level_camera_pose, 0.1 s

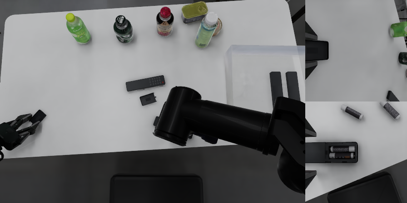R 61 818 70, 0 100 0, -34 0 -94, 56. L -466 835 94, 50 61 61, 77 0 -64, 37. Camera 853, -2 98 20, 100 2 0
R515704267500600500466500406056 L383709273550561561577500436037

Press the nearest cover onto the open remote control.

R515704267501600500466500406056 L383709274550562561577500437022
